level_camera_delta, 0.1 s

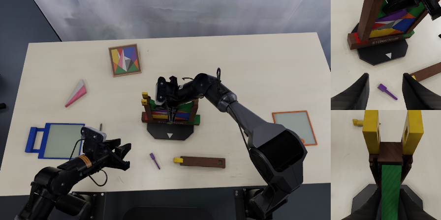R -32 739 316, -64 76 4, 7 0 100, 16. L -138 689 162, 54 64 55, 84 -33 -44, 34. Camera 907, -1 93 37, 100 1 0

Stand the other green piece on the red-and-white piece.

R501498501500500501484 L500500500500500500501
